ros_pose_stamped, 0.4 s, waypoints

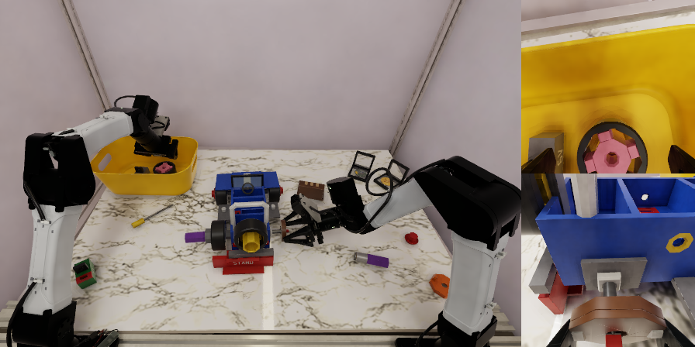R 285 -79 59, -6 94 -33, 100 4 -7, 58. L 574 340 108, 53 -2 -85, -11 -99 -5, 90. Camera -161 -1 647, 76 0 -65, 0 -100 1
right_pose: {position: {x: 0.2847, y: -0.0786, z: 0.0589}, orientation: {x: -0.581, y: -0.575, z: -0.379, w: 0.435}}
right_gripper: {position: 0.0575}
left_pose: {position: {x: 0.5744, y: 0.3403, z: 0.1079}, orientation: {x: -0.960, y: 0.061, z: -0.275, w: 0.006}}
left_gripper: {position: 0.0899}

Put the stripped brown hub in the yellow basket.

right_pose: {position: {x: 0.2775, y: -0.1072, z: 0.0597}, orientation: {x: -0.586, y: -0.572, z: -0.368, w: 0.441}}
right_gripper: {position: 0.0168}
left_pose: {position: {x: 0.5744, y: 0.3404, z: 0.1079}, orientation: {x: -0.960, y: 0.061, z: -0.275, w: 0.006}}
left_gripper: {position: 0.0901}
